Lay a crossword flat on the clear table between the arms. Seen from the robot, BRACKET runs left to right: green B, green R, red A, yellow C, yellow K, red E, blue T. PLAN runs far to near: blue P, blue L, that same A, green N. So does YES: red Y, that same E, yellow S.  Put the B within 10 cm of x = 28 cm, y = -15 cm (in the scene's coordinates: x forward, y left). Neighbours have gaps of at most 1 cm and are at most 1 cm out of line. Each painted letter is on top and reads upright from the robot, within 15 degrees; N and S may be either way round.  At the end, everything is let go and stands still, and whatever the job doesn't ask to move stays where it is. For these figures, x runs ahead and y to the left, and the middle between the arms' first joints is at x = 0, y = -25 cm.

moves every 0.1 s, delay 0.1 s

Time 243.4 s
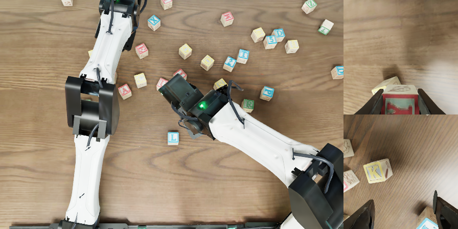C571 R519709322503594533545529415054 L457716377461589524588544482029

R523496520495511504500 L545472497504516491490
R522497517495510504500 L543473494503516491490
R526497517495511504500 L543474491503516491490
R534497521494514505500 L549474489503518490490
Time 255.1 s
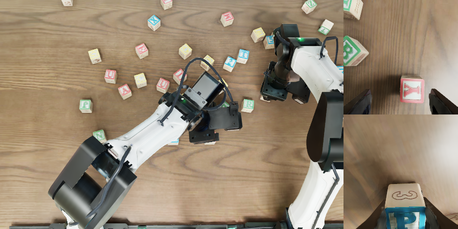C571 R575725340500600497468498405029 L533712312548587508507505400054

R500457507512484499490 L489492548502492501500
R500468505509468498490 L487492547502493502500
R500479502505456496490 L486490548503493502500
R499483501504465497490 L491491535504496501500
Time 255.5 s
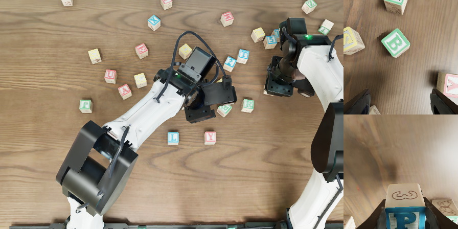C571 R575717342501600504484504401029 L529710326546588512518504402055

R499483502505462497490 L488492534504496502500
R500483503505457496490 L484494536503496503500
R500483502505450495490 L480493545504494503500
R500483501504462497490 L484495535504496503500
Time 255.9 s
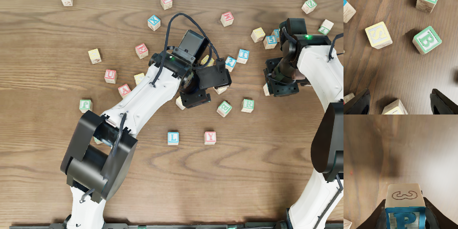C571 R575717342501600504523504403029 L525709336545588514523504403055

R493479500504471498490 L482495533504496503500
R485475502505477498490 L479495535503496503500
R480472504506480499490 L474495542503494504500
R482472506507485499490 L479496533503496503500
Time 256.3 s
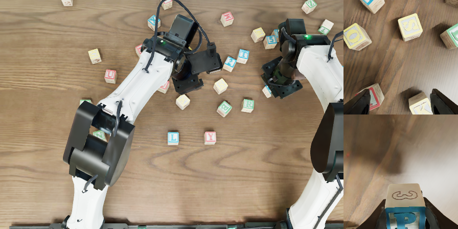C571 R574717341502600503550502413029 L520708346542589517529504404055

R474472505507485500490 L478496531504496503500
R466472503507485500490 L475496531503496504500
R456471503508483501490 L469496537503494504500
R467472503508487501490 L475498530503496504500
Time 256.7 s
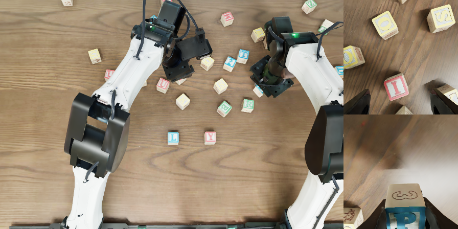C571 R566715341502600503563501422029 L513707355540589519535505406055

R468472501508487501490 L473499528503496504500
R466472499507487502490 L471498528503496504500
R457472498507484502490 L465498533503495504500
R467473500507488502490 L471499527503496504500
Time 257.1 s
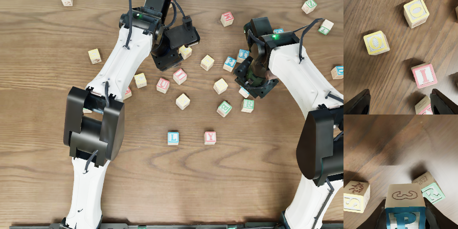C571 R555714339502600503573501432029 L505707363538590522540505408055

R467474497507488502490 L470500525503496504500
R465475494507487503490 L468500524502496505500
R457475491507484503490 L463500527502495505500
R467475494507487503490 L468500522502496504500
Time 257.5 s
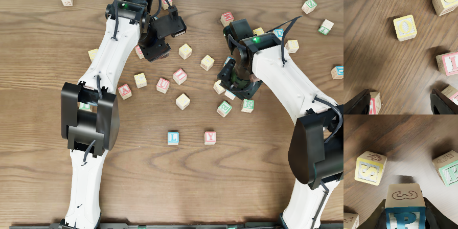C571 R544713337501600504581502442029 L496707370535591523545506411055

R468475493507487503490 L471503518502495504500
R465475491507486503490 L475505515501496504500
R458475487507484504490 L474506516501495503500
R455475484507483504490 L478513513500496504500
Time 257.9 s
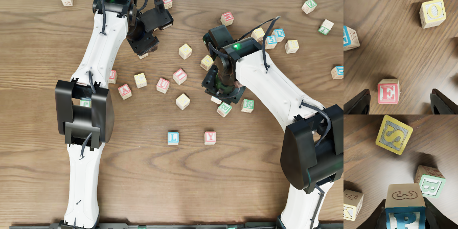C571 R534713333500600504589502454029 L488709375533591525550506414055

R457476482506483504490 L484518509499498504500
R457476482506483504490 L492521506498499504500
R458477480506483505490 L495514505499500503500
R458478478506483505490 L495506506
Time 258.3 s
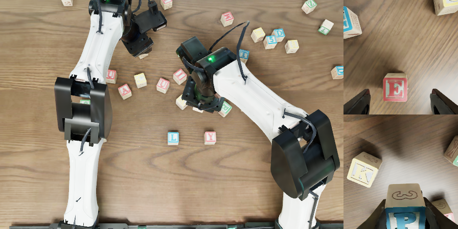C571 R521713326499600505596502471029 L484715376531592523552503415055

R461480478505483505490 L496498507503500502500
R472480484505488505490 L496496507503500502500
R476483487505487505490 L496497506503500502500
R478486488505487505490 L495497505502500503500
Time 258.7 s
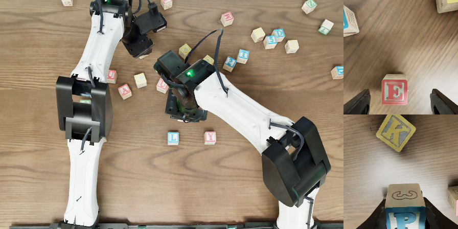C571 R510713319499600505599502487029 L484716376531593522552503415055

R478488487505486505490 L496497505502500502500
R482489486504487504490 L496499504
R490494490502491503490 L497503500
R495497493501495502490 L498503500
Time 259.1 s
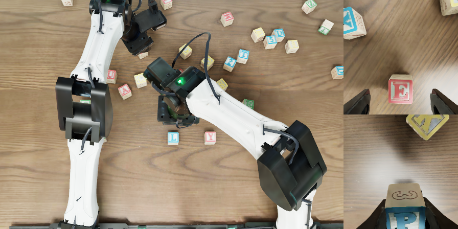C571 R505713316496600507600504498029 L483715377530592524552506415055

R497499495501497502490 L498503500
R498502494500498501490 L499502500
R498504494499498500490
R498506494
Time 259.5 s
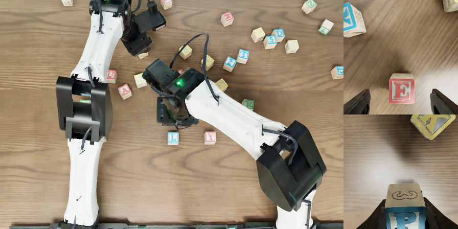C571 R505713316496600507600504499029 L483716377529593524552506415055

R498507494498498500490
R498505494
R498502494
R497500494
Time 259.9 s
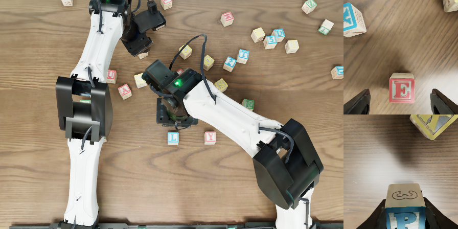C571 R505715316497600506600503500029 L483715377529593524552506415055

R497499495
R497499495
R497499495
R498499495
R498498497
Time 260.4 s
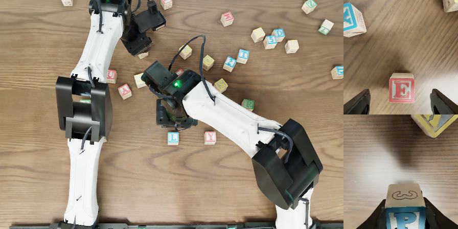C571 R505716315497600506600503501029 L483715377529593524552506415055

R498497499
R498496500
R499496500
R499496500
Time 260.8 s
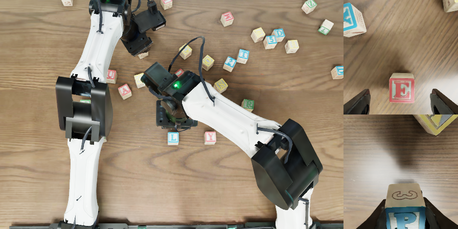C571 R504716315497600505600503501029 L483715377529593524552506415055

R499496500
R500496500
R500496501
R500496500
R500497501
R500498500
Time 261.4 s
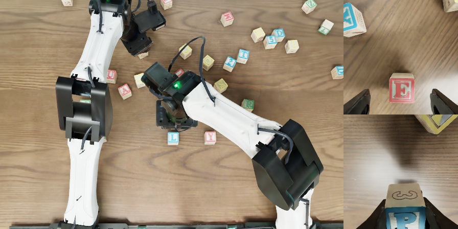C571 R504716315497600505600503501029 L483715377529593524552506415055

hold
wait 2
R500508501500500498490 L500509500499500501500
R501515502499501497490 L500516500498500501500
R502518502499501496490 L500520499497500501500
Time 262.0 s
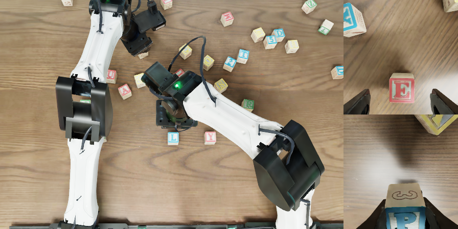C571 R504716315496600506600504501029 L483716377529593524552505415055

R503523500497501495490 L500522499497500501500
R504527499496501494490 L500520500
R504529499496501494490 L500517500498500501500
R504527499496501494490 L500518498497500501500
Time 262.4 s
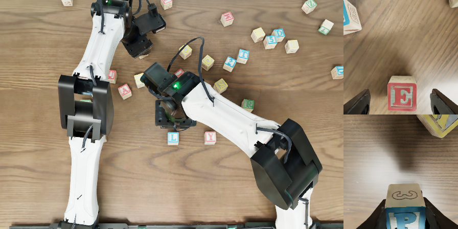C571 R503717315496600506600504501029 L483720378529593523552504415055

R504524498496501494490 L500519497496500501500
R504524498496501495490 L500517498
R503524498496501495490 L500513500
R503522498496501496490 L500510501
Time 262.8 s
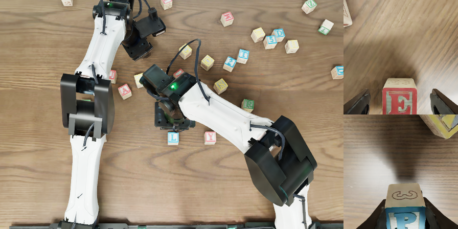C571 R504721315498600504600502501029 L483724377528594520552502415055

R503520498496501496490 L500509501
R503518498497501496490 L500507501
R503517498497501496490 L500506501
R503517498497501496490 L500506500
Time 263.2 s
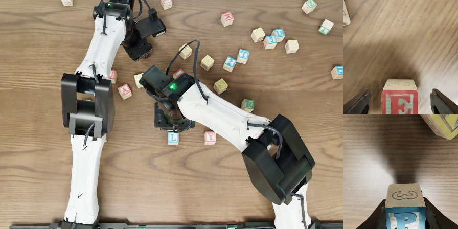C571 R504722315498600503600502501029 L483725377528594519552502415055

R503517498497501496490 L500506500
R502513499498501497490 L500506500
R501506500 L500506499
L500506499
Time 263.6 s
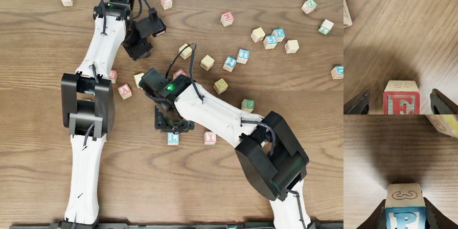C571 R504726314501600500600499501029 L483725378528594520552502415055

L500505498
L500503499
hold
L500501498
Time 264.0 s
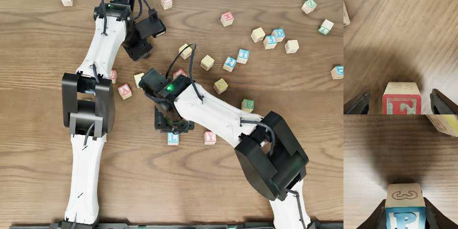C571 R504726314501600500600499501029 L483726378528594520552502415055

L500501498
L500501498
hold
hold
hold
